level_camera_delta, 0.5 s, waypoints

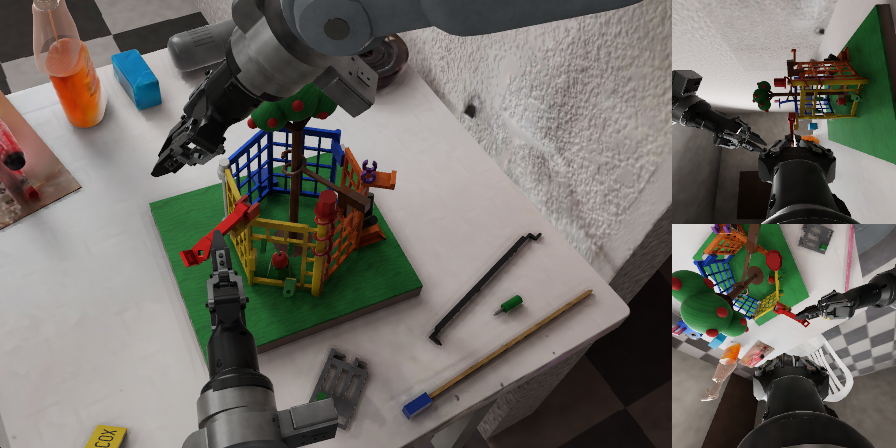R -138 560 467, -58 82 5, -13 -3 -99, 23. L -81 643 428, -19 2 98, -1 100 -2, 8. Camera 845, 6 81 58, 100 -8 0

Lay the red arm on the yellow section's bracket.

R500500500500500500501 L506500506500500500492
